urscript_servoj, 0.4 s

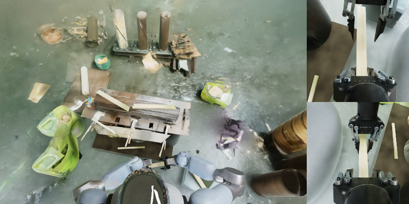R joints -31 47 -53 83 0 -6 -29, 288 -69 257, 2 52 -86, 97 19 13, 55. L joints 51 -65 29 -82 13 38 29, 281 8 219, 13 -32 -94, -98 -19 -7, 30. Camera 31 -25 1736, 49 1 -87, 2 -100 0
servoj([-0.5348, 0.8243, -0.9252, 1.4445, -0.0008, -0.1113, -0.4984]) # right
rq_move(119) # right
servoj([0.8841, -1.1328, 0.5096, -1.4393, 0.2301, 0.6701, 0.4982]) # left
rq_move(180) # left

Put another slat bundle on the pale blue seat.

servoj([-0.5339, 0.8503, -0.9291, 1.4004, -0.0112, -0.0913, -0.4941]) # right
rq_move(117) # right
servoj([0.8877, -1.1346, 0.5046, -1.4369, 0.2317, 0.6696, 0.4993]) # left
rq_move(254) # left
